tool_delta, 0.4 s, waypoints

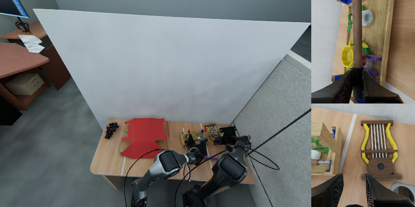R 474 810 436, -8 84 54, 99 0 15, 32. L 276 859 436, 11 64 76, 18 74 -65, 15. Camera 924, 2 72 69, 100 -3 0

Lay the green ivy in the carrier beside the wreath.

R500500500500500500499 L490506502499499501485
